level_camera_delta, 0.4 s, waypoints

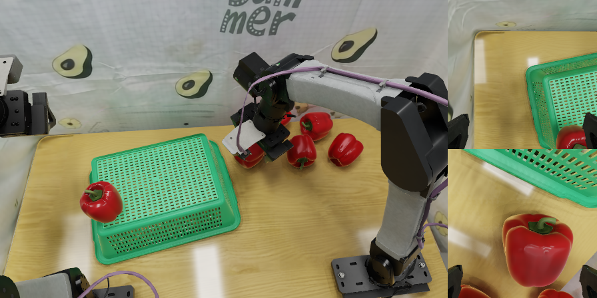R 75 677 420, -17 99 0, -64 -11 76, 89. L -350 474 340, -2 89 45, 100 -2 8, 89. Camera 773, 0 86 52, 100 0 0

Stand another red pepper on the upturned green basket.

R498490510505499503501 L500500500500500500501
